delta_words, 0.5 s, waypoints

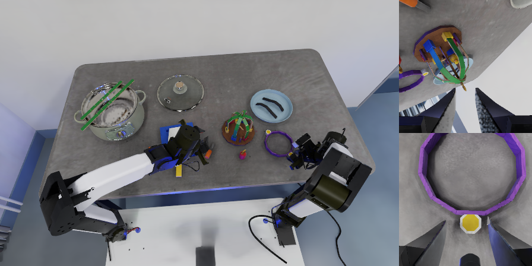R 370 868 387, -30 87 40, 81 2 58, 42. L 3 696 394, 45 58 68, -46 -50 73, 20. Camera 891, -2 87 50, 100 2 0

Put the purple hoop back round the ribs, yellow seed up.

R right 1 down 5 away 4 cw 1 tipright 1 close 42 L right 0 close 1
